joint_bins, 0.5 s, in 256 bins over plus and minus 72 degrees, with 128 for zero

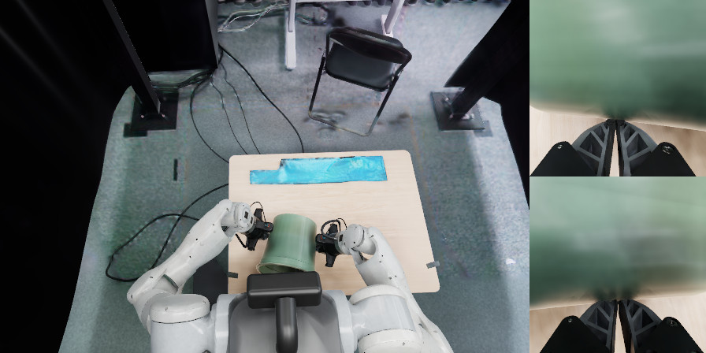R joints -111 -54 83 -114 -28 26 68, 243 -168 100, 9 42 -90, 98 -22 -1, 0. L joints 72 -59 -42 -97 27 26 -71, 294 22 102, -9 -43 -90, -97 22 -1, 0. Camera 21 32 1316, 39 -1 -92, -3 -100 0

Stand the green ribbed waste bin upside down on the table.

129 126 124 125 124 132 127 0 125 128 134 126 127 132 132 0
